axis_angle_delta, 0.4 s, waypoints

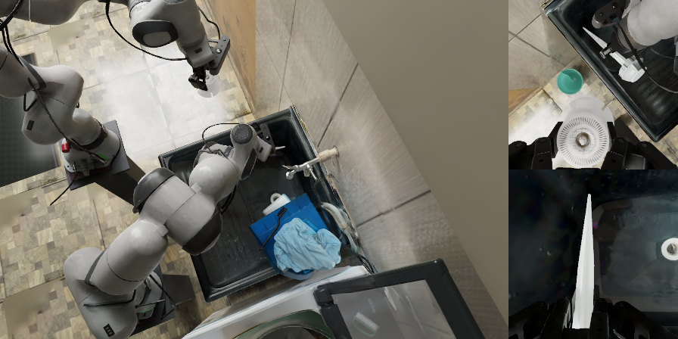R 552 67 815, 14 14 -98, -6 -99 -15, 24. L 465 244 1144, 7 -10 -99, -66 -75 3, 56. Camera 377 -398 2134, 11 28 -95, 93 -37 0

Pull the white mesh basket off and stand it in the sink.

right position: -0.4 -1.1 -5.4; rotation: -0.67 0.68 -0.31 3.8; gripper: 0.0
left position: -0.4 -0.4 -0.3; rotation: 0.30 -0.92 -0.23 2.0; gripper: 1.7
